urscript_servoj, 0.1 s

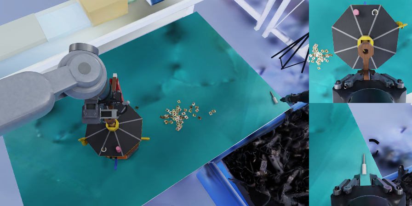R joints 48 28 -127 61 106 -27 -24, 539 -605 63, 40 2 -92, 5 -100 0, 23. L joints -57 -50 86 -104 9 -32 64, 501 113 262, 26 -3 -97, 12 99 0, 12. Camera 167 11 906, 45 -5 -89, -12 -99 0
servoj([0.8406, 0.4903, -2.2224, 1.0691, 1.8472, -0.4645, -0.4154]) # right
rq_move(190) # right
servoj([-0.9920, -0.8736, 1.4939, -1.8205, 0.1494, -0.5595, 1.1084]) # left
rq_move(221) # left

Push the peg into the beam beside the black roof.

rq_move(188) # right
servoj([-0.9873, -0.8733, 1.4972, -1.8207, 0.1491, -0.5599, 1.1078]) # left
rq_move(255) # left
